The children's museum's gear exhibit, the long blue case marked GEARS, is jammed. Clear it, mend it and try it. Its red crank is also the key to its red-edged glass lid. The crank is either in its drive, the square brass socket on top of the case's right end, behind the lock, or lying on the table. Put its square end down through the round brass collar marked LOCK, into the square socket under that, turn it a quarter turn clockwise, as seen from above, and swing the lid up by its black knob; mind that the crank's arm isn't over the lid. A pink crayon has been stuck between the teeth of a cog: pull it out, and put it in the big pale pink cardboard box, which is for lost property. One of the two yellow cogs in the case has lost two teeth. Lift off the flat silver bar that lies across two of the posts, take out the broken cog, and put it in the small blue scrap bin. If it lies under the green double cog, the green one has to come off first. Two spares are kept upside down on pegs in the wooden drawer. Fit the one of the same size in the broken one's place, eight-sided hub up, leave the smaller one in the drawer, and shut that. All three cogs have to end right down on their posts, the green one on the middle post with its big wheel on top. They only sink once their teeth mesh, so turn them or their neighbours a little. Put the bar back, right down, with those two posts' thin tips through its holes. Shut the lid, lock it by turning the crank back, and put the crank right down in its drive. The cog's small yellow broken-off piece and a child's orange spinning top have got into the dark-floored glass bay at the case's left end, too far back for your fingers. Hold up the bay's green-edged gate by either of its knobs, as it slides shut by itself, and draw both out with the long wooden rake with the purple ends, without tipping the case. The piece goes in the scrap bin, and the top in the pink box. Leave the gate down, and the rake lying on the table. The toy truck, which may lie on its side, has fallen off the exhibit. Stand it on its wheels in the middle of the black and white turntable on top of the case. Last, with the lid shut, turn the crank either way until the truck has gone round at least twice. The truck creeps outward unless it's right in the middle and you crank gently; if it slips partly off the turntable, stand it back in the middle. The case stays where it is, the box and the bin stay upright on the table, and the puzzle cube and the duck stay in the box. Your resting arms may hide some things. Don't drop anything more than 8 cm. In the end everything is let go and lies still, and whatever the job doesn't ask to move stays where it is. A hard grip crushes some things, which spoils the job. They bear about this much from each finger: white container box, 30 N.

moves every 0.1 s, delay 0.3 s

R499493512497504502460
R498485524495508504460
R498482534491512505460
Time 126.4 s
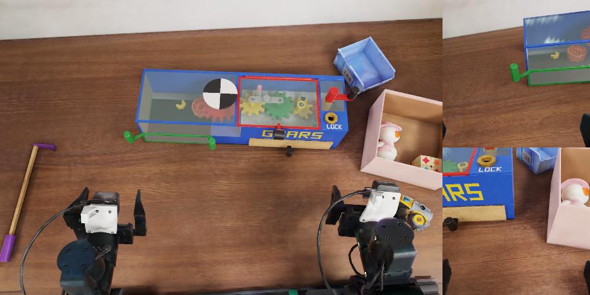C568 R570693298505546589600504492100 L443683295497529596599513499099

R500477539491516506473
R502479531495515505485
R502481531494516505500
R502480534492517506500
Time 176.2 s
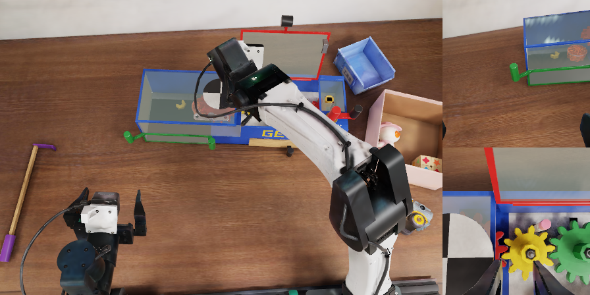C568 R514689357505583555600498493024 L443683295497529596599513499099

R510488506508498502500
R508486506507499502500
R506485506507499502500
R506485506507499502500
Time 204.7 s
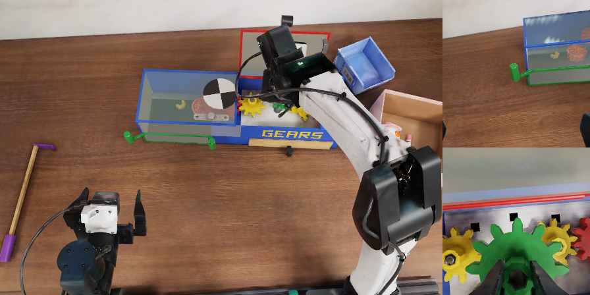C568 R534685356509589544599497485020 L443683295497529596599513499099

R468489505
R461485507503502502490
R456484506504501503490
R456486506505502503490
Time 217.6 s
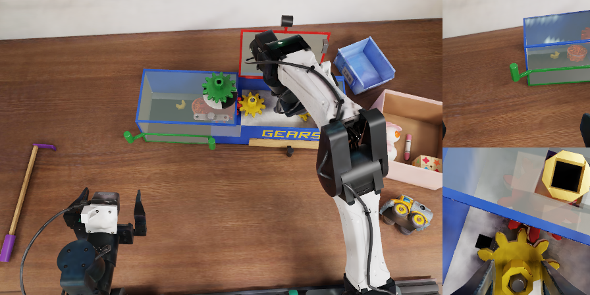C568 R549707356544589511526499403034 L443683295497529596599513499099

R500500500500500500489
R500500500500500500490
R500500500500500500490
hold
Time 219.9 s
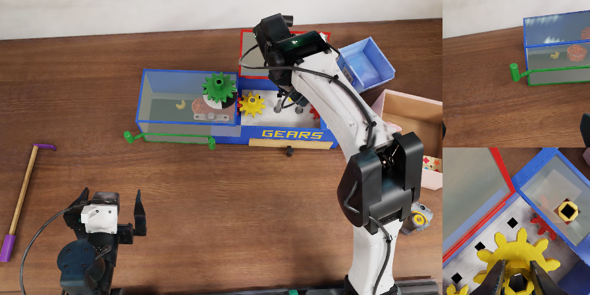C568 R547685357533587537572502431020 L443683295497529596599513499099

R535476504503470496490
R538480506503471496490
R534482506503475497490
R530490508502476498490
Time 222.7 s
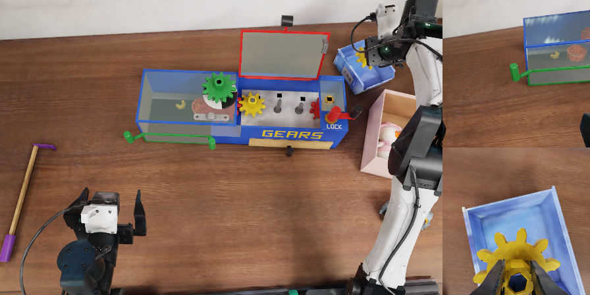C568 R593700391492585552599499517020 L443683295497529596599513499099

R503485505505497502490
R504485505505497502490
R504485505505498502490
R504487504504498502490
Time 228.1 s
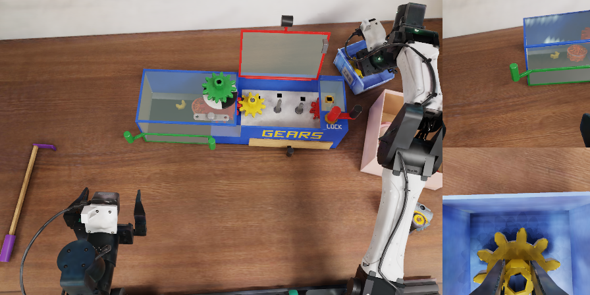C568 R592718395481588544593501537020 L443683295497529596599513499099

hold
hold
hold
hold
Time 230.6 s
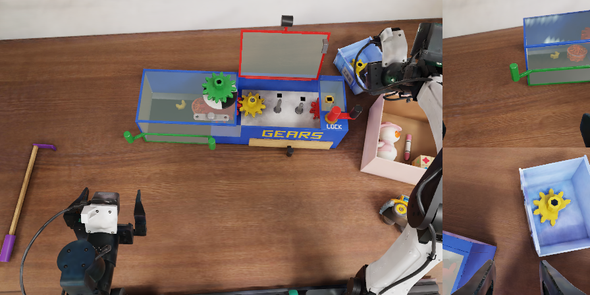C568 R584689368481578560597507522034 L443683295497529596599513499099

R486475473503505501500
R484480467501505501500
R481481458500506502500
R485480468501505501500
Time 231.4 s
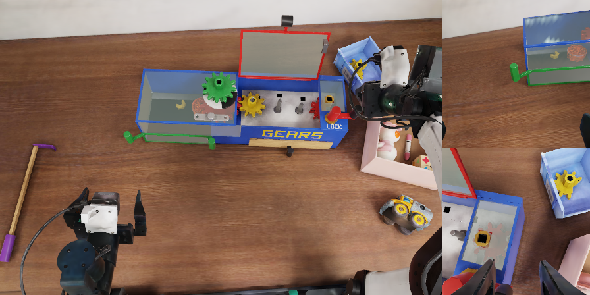C568 R576679349482576562598511516034 L443683295497529596599513499099

R482478459503507501500
R484483461502507501500
R481501470504508502500
R477518477505509502500
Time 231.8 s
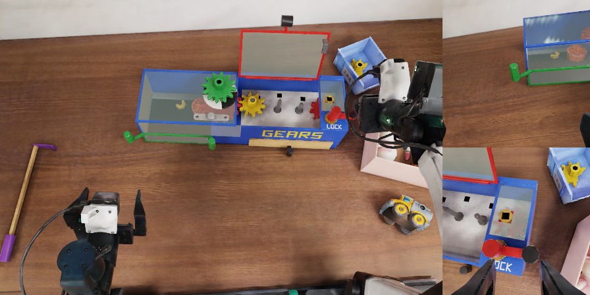C568 R569672336482575564598512513034 L443683295497529596599513499099

R483521484502508502500
R488526487500509502500
R489527491502509501500
R485536488501508501500
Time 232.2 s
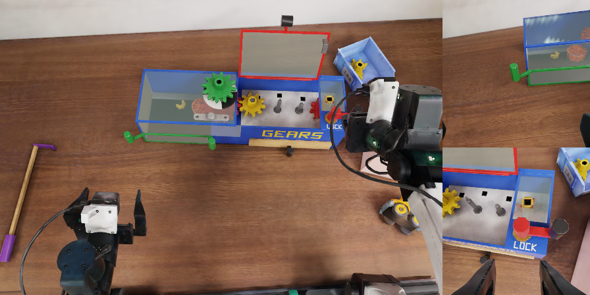C568 R562673329482572567598514511034 L443683295497529596599513499099

R490528489501508501500
R492527489501508501500
R490528491501508501500
R486536489500508501500
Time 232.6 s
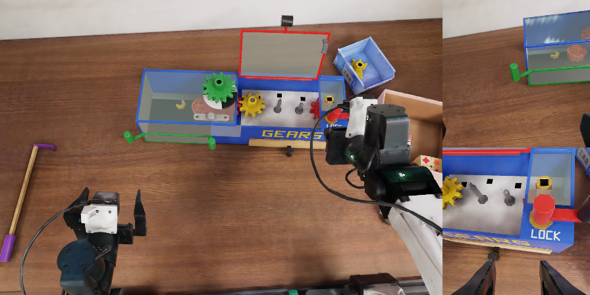C568 R556683327483572568598516508034 L443683295497529596599513499099

R490531490500508500500
R492535488499509500500
R491534489500509500500
R490536488499508500500
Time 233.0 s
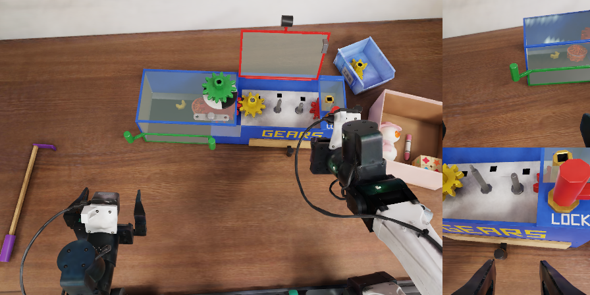C568 R551692325484570569598517505034 L443683295497529596599513499099

R494532488499508500500
R495524492501508500500
R494517494503507500500
R495514495503506499500
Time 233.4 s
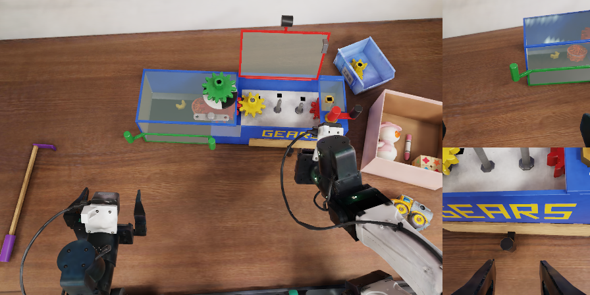C568 R546703323486571569598518502034 L443683295497529596599513499099

R497512495502506499500
R499510496502506499500
R499509496502505499500
R500508495502505499500
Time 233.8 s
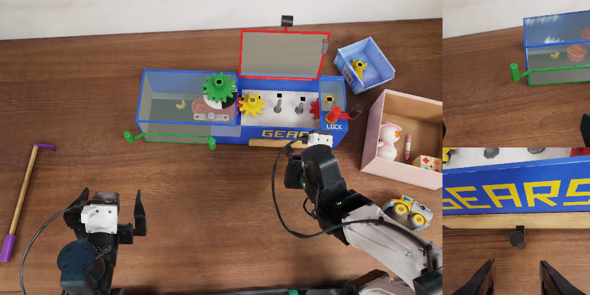C568 R542708323487569571598519499034 L443683295497529596599513499099

R500508495502504499500
R499507495502504499500
R501506495502504499500
R503504494501504499500
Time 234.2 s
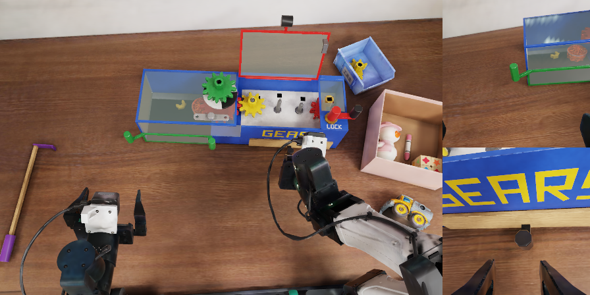C568 R539711324488568573598519498034 L443683295497529596599513499099

R505502494501503499500
R505501494501503499500
R504501494501503499500
R504501494
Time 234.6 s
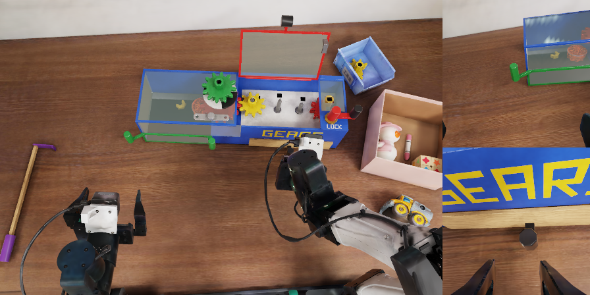C568 R538712324489567573598519497034 L443683295497529596599513499099

R503499497
R502497499
R501495501
R500496501
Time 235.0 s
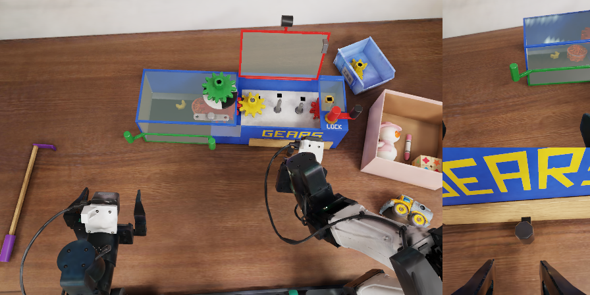C568 R539714322491568572598518495034 L443683295497529596599513499099

R499497501
hold
hold
hold
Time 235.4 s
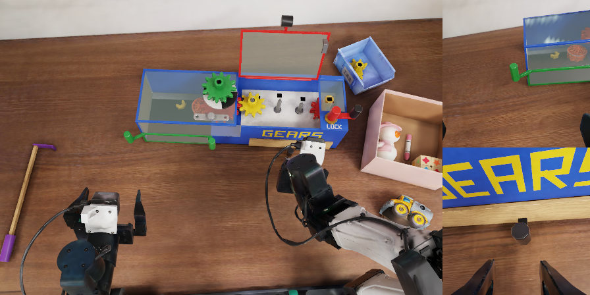C568 R540713322492567574598518494034 L443683295497529596599513499099

hold
R499497511502498501500
R497495521503498502500
R497497519502497501500
R499504520
R500507521
R500509520
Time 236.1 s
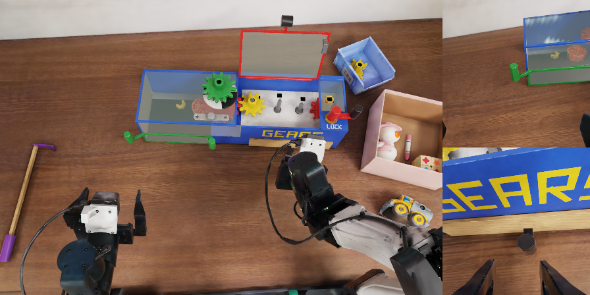C568 R539711325490564576598521496034 L443683295497529596599513499099

R501510513498498499500
R501509510
R501509508498499499500
R501510507
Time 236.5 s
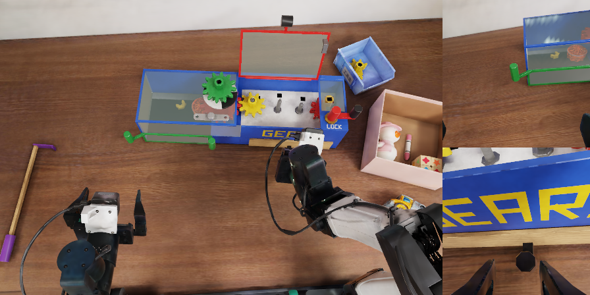C568 R539714329490564576598520496034 L443683295497529596599513499099

R502510507498500499500
R502509507
R503509507
R502506507
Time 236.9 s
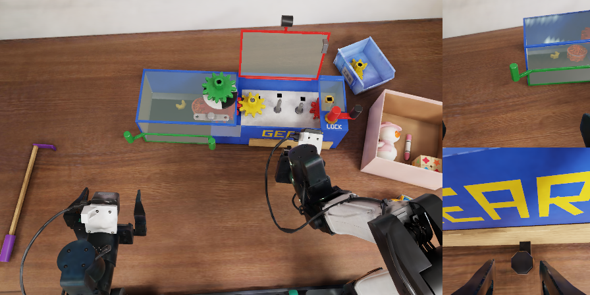C568 R539717329490566575598520496034 L443683295497529596599513499099

R502505505
R502504505
R502503505
R502504505
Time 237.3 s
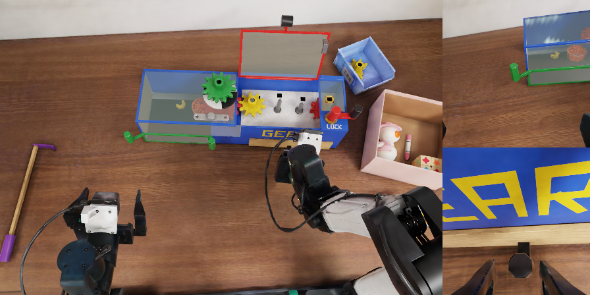C568 R540718330490566575598520496034 L443683295497529596599513499099

R502504505
R501502505
R499499505
R499499503
hold
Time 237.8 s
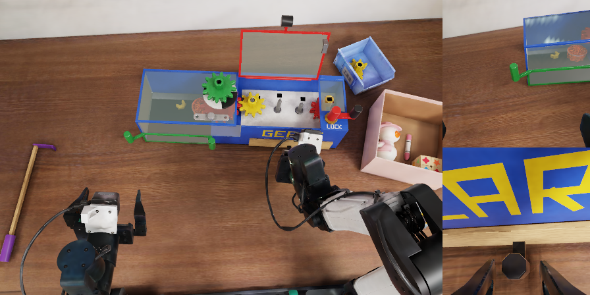C568 R540719330491567574598519495034 L443683295497529596599513499099

hold
hold
R500500500499500500478
R500499500499500500478
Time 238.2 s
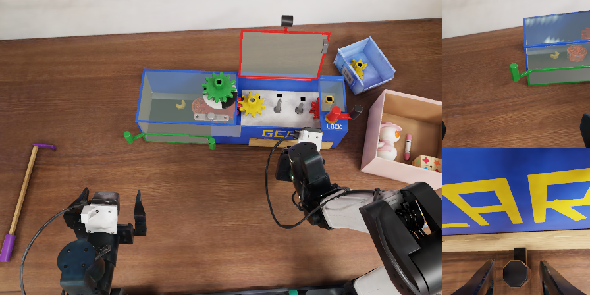C568 R540719331491566574598519496034 L443683295497529596599513499099

R500500500499500500490
R500500500499500500494
R500500500499501500494
R500500500499501500494
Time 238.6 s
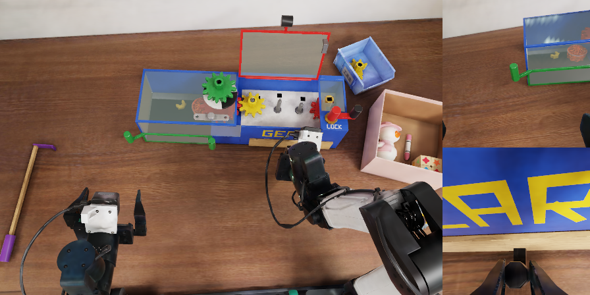C568 R540719331491566574598519496019 L443683295497529596599513499099

R500500500500501500504
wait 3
R499500485
R499500470500502501500
R502503457499503500500
R503505454498503499500
R504505465498503499500
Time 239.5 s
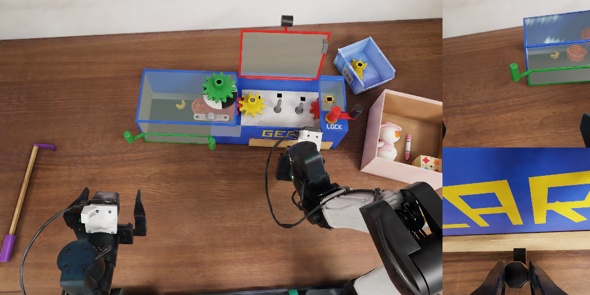C568 R540719330491566574598518496019 L443683295497529596599513499099

R505505469498503499500
R505505470498503500500
R505505470499503500500
R506505474499503500500
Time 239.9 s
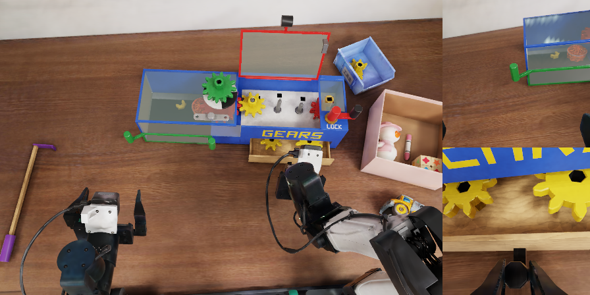C568 R540719320491567574598518496019 L443683295497529596599513499099

R506505480499503500500
R505504483499503500500
R504503483
R502503483499502501500
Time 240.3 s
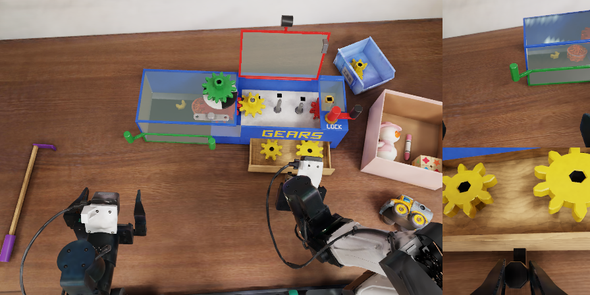C568 R539719313491567574598517496019 L443683295497529596599513499099

R501502484
R500501484
R499500485500501503500
R499501489500501503500
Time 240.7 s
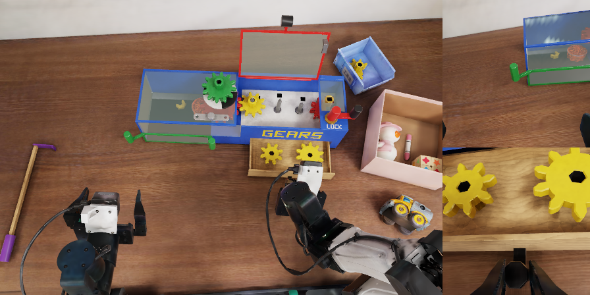C568 R539719311492567574599516496019 L443683295497529596599513499099

R499501492500501503500
R500501493500501503500
R500501493500501503500
R500501493500501503500
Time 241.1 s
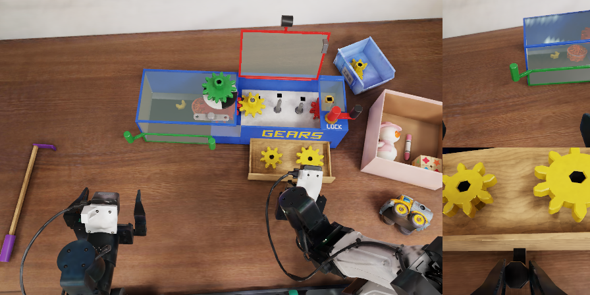C568 R539719309492567574599516496018 L443683295497529596599513499099

R500501493500501503500
R500501494500501503500
R500501496
R500501497
hold
